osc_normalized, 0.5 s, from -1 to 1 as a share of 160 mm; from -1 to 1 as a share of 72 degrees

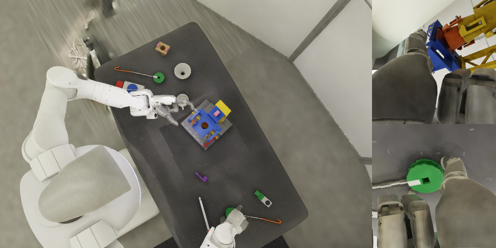R 453 -401 20, -3 -16 -99, -100 9 1, 68, tips -57 -58 199, -55 -139 198, -23 -77 97, -4 -81 91, 15 -88 82. L 476 100 214, 23 -97 -5, 97 23 -9, 83, tips -56 52 200, -55 150 198, -21 75 100, -1 76 94, 18 83 84. Camera 385 -87 1322, 8 14 -99, 87 -50 0

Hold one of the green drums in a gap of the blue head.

[0.001, -0.008, -0.020, 0.005, 0.000, 0.000, -0.29, 0.005, -0.012, 0.000, 0.006, 0.015, 0.001, 0.000, 0.000, 0.000, 0.000, 0.000, 0.000, 0.000, 0.000, 0.000, 0.000, 0.000, 0.000, 0.000, 0.000, 0.000, -0.73, 0.000, 0.000, 0.000, 0.000, 0.000, 0.000, 0.000, 0.000, 0.000, 0.000, 0.000, 0.000, 0.000, 0.000, 0.000]
